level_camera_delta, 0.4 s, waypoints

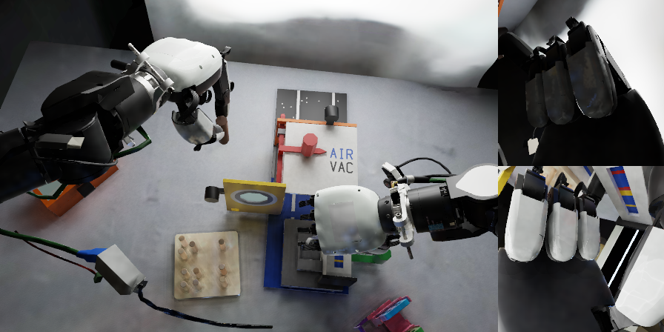R 142 669 170, -4 90 -44, 100 0 -10, 37, tips 46 102 69, 49 39 74, 28 75 5, 41 72 -10, 52 72 -28. L -41 529 305, 74 65 -18, 25 -1 97, 14, tips 36 -91 71, 37 -50 73, 22 -73 10, 36 -72 -4, 50 -71 -18. Camera 731, 0 91 41, 100 0 0

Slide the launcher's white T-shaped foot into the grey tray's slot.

R488500501500499500463 L500500500500500500486t500500500i500500500
